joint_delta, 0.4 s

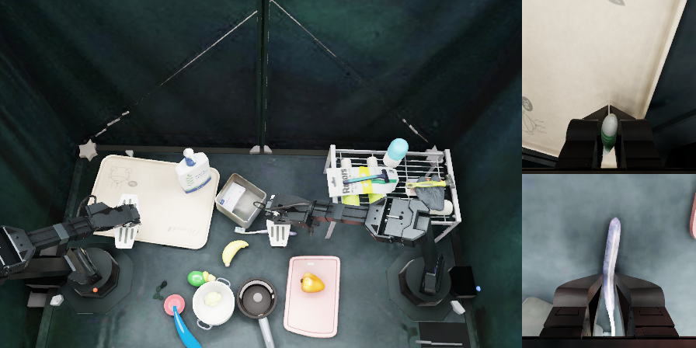R joints -21 25 4 -1 63 161, 143 -49 13, 0 -2 -100, -100 -1 0, 10. L joints 40 -26 64 20 55 -153, 145 382 22, 21 19 -96, -98 1 -21, 1. Camera -297 3 1304, 44 0 -90, 3 -100 1

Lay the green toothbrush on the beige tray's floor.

R500494502503503496493 L503504502500501499499
